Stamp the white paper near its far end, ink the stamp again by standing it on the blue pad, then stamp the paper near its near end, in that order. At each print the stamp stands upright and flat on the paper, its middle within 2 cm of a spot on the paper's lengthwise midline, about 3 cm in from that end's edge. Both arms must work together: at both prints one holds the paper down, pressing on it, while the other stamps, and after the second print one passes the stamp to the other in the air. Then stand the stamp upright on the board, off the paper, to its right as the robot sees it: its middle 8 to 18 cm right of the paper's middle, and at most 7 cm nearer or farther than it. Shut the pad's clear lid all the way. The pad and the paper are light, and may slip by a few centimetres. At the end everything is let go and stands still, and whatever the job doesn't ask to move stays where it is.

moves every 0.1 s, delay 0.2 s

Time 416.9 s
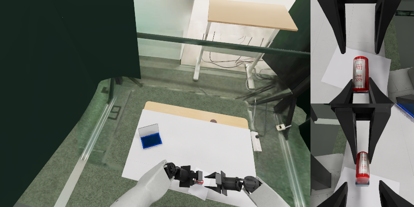C555 R562728282419557514516499599042e624633189 L554730284575564487483500401019e447649218 E500555

R495504501
R495504501
R494504501
R494503501
R496502500500500500460
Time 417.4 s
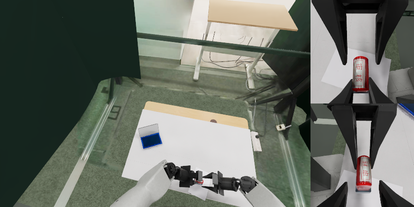C555 R560730283419557514517499599042e622634190 L554730284575564487483500401019e447649218 E500555

R499501500500500500460
R501500500500500500472
R501501499500500500481
R501501500500500500481
R501501499499500500481
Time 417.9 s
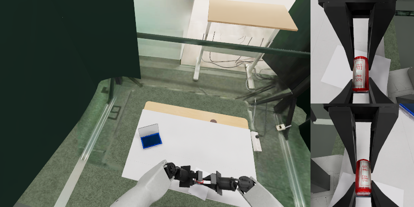C555 R559731283419557514517499599019e621635190 L554730284575565487483500401020e447649218 E500555

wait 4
L500500499500500500525
L500500500500500499525
L500500499500500500522
R498497501
R499498501
R499498501
hold
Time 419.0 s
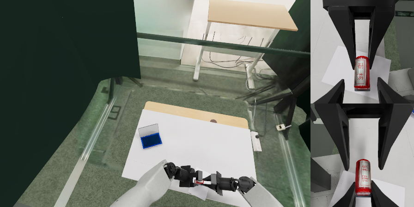C555 R559731283419557514517500599019e622635190 L555730284576564487483500401043e446649218 E500555

R508500500 L495496501
R517502499501502500490 L490492502
R527503498500503500490 L482487505
R538506496499503500490 L477486507500498501500
R537507495499503499490 L477488507
R536506495500503499490 L478493511500495502492
R536505494500503500490 L478495515500492503492
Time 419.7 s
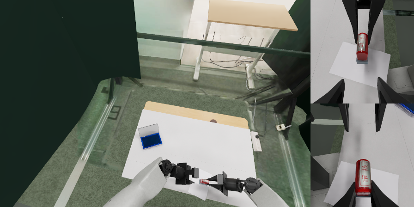C555 R571733283420557517521500598019e624633190 L547724288575565489484501401043e441648217 E500555

R537505495499503500490 L478496518500491504495
R539508495499503500490 L478498518500491504493
R539507496500503500490 L479499520500490504493
R535507496500503499490 L482499518500491503500
R522504498 L489499510500495502500
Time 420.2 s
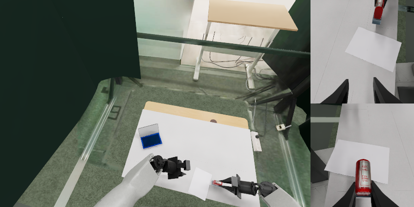C555 R590736280420557522526500597019e628631190 L535722298571570501502500400028e436647215 E500555

R514508499500502500490 L491499508499495502494
R510513500 L489499511499494502494
R509515500 L488500512500494502500
R506511501 L490500510500495502500
R504508501 L494500505500497501500
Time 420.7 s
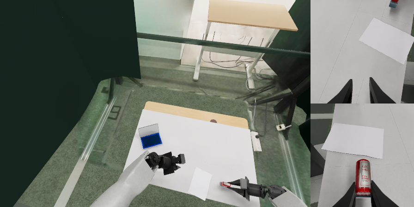C555 R598741280422557524529499596019e628631192 L529722304568573507510500401022e435647215 E500555

R502507502 L496499503500498501500
R500507501 L497499503
R500507500 L496500504499498501500
R499507500 L495500505500497501500
R499508500 L496499505
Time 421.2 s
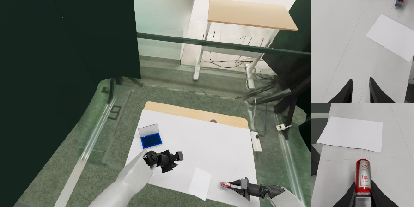C555 R599745280421557524529499596019e626633196 L527722306566575510515500401022e434647215 E500555

R499505501 L498499503
R499502501
R499502499
R500502498
R500502498
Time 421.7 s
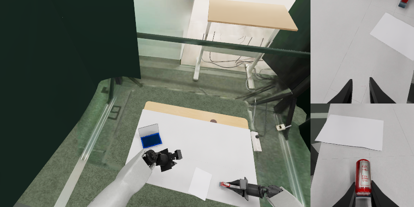C555 R599746281421556524528499596019e625634197 L526722307566575511516501401022e434647215 E500555

R500502498
R500502498
R500502499
hold
R500501498
R500501498
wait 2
R500501500499501500529
R500501500499501500529
R500500500500501500525
R499497502501500501506
R501497501
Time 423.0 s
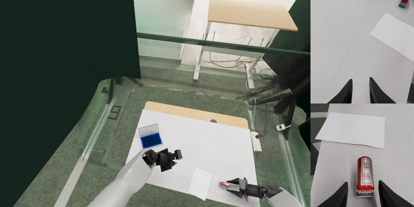C555 R599747280421557524529500596046e625634197 L526722307566575511516501401022e434647215 E500555

R501498501
R500498501
R501490501 L497500503499498501500
R503482500 L494500506499496501500
R505472498 L490499511500495502495
R509465497 L489499512500494502495
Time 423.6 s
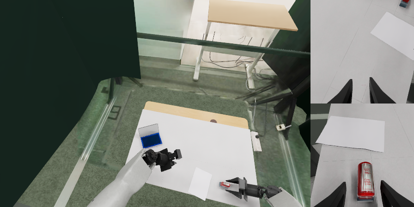C555 R597744281420556524529500596046e626633195 L524722309564575512519500402022e434647215 E500555

R507466496 L490499511500495502500
R492478504500501499496 L488499513499494502500
R477488514500503499500 L487499515499492503500
R468492519500504501500 L485498518499492503500
R464496520500504501494 L486498517499492503500
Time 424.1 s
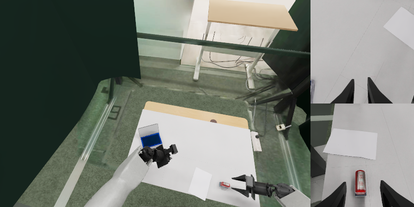C555 R596730284423557527532500595043e632628189 L516722316558579519531500405017e434647215 E500555

R468499522500504500494 L489497516499492502500
R468499523500504500500 L488497518499492502500
R479498516 L494497511500496501500
R478499517501502501495 L493498512500495502494
R474501519501503500495 L490498515499494502494
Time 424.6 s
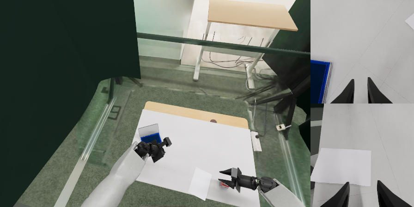C555 R581730293424556531538500592036e625632190 L509722323552582524542500409016e435647217 E500555

R470501524500505499500 L487498518499492503500
R476499516 L493497514500495502500
R475498516501502501495 L494497513499495501500
R475500519501503500495 L491498514498494502500
R471501523500504500500 L487498518498492502500
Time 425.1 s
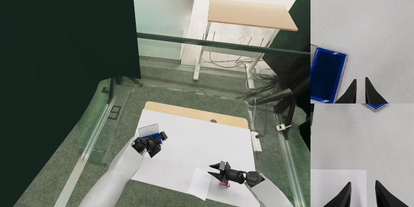C555 R570730300425556535543500590030e619636193 L503721329546584527551500414012e436647219 E500555

R478498518 L493497514500495501500
R476499516500502501494 L494497513500495501500
R475501519500504500494 L491499513498494502500
R471502523500505499500 L488499517498492502500
R477498517 L492497514500495501500
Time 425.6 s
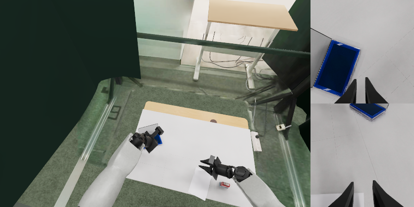C555 R561731308428557540548500588022e612641196 L497721335540587529560499420012e438647221 E500555

R475498516501502501495 L493496514499495501500
R475500519500503500495 L491498514498494502500
R471502523500505499500 L488498518498492502500e514501509
R478498519501503500500 L493497514500495501500e513502506
R474497516500502501495 L495498512499495501495
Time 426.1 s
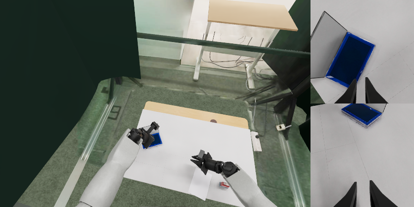C555 R547731318431557545555500584017e603645201 L488720344532589532570500429012e441647225 E500555

R474500518500503500495 L494499512498494501495
R471502522500504500500 L488499517497492502500
R479498517 L492497515499495501500
R475498517500502501500 L494496517500496501500
R474500519500504500500 L492499519499495501500
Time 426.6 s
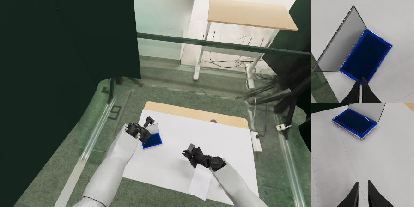C555 R534731326432556548558501581012e593648207 L483720350526591531577500436003e445647230 E500555

R471502523500505499500 L489501521498494501500e516498518
R477498516 L494498517499496501500e515499513
R475498516500502501493 L498499517500498501496
R475502520500503500494 L500502518499498499500
R472505523500504499500 L493505522499497500500
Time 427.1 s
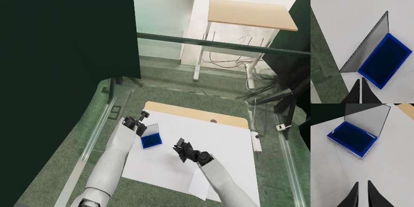C555 R523732333435556552563501578004e583649213 L477721358522593531582500442000e448646237 E500555

R478498518 L496499518
R478498516500501501496 L499498517
R482504515 L501500515e511497513
R484508514 L500503512e513497513
R486503515501501499500 L503500511
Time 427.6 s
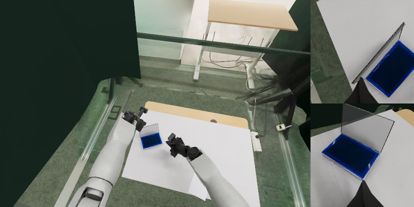C555 R513734340437556554566501576000e575650220 L474723365521593530583499445000e450645243 E500555

R488500513 L506499509
R489500507 L504499507
R492502505 L502500506
R495503506 L503500505
R495502507 L503500506
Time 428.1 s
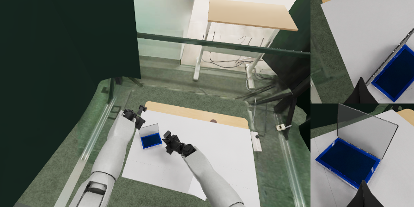C555 R508735345438556555566500575000e570649226 L473723368521593531583500445000e453644247 E500555

R495501508 L503499506e510498506
R493501507 L503499506e511498506
R493502505 L505500505
R496501504 L508500503
R499499502 L505499502
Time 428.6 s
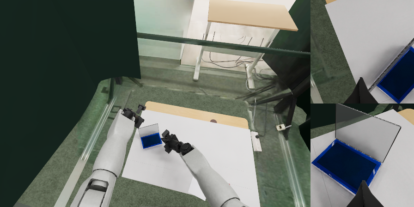C555 R506737347438557555566500575000e568649229 L472724370521593531583500445000e455643249 E500555

L504499502
L504499501
L504499501
L502499501
hold
